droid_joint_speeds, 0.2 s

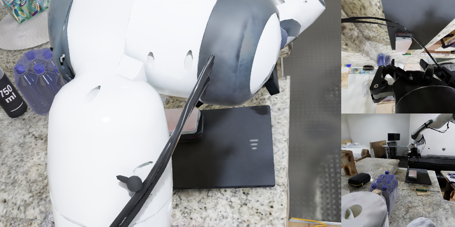R joints -43 21 20 -115 42 108 -132, 541 -50 163, 4 77 -64, -100 6 1, 87. Camera -144 -184 789, 69 21 -69, 6 -97 -24

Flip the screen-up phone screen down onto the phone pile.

done
